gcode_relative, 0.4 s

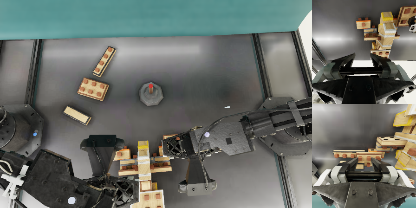R -69 -106 63, 0 -1 -100, -4 100 -1, 45. L -171 102 146, 0 3 -100, 1 -100 -3, 55. Camera -120 -7 704, 29 -2 -96, -3 -100 1

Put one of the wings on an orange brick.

T1 G91 G1 X1.2 Y-1.7 Z-3.5 A-1.2 B1.6 C-0.3 S0.0
T2 G91 G1 X-0.4 Y0.0 Z0.3 A0.0 B0.0 C0.0 S55.3
